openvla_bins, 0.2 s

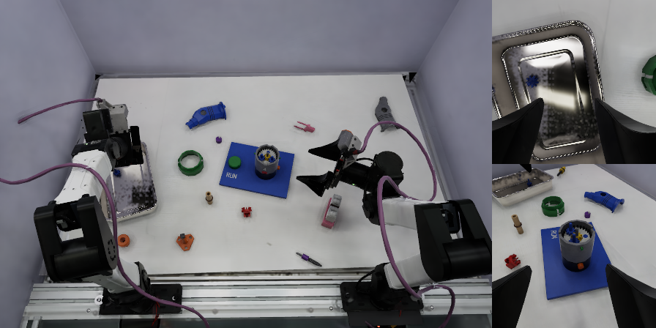R 163 0 935, -91 -37 21, 42 -79 45, 85. L -334 -19 1007, -4 -15 99, 99 -11 3, 59. Camera 969, 1 -50 -87

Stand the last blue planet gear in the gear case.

128 128 128 128 128 128 255 118 129 129 129 122 119 174
